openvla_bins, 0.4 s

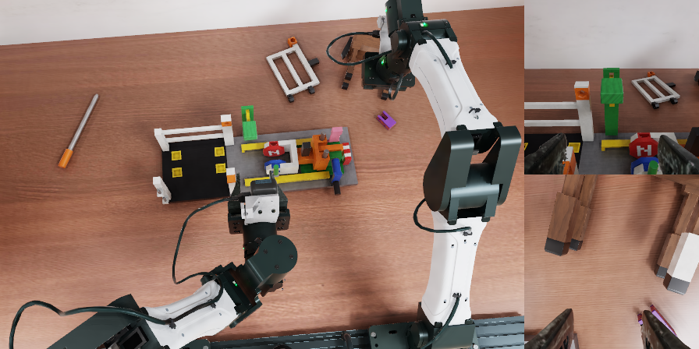R 244 -201 939, -9 8 99, 100 4 9, 41. L -13 9 768, -9 -88 46, 100 -7 5, 52. Camera 910, 1 -33 -94

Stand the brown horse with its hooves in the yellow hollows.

143 126 129 127 142 147 105 128 128 128 128 128 128 135
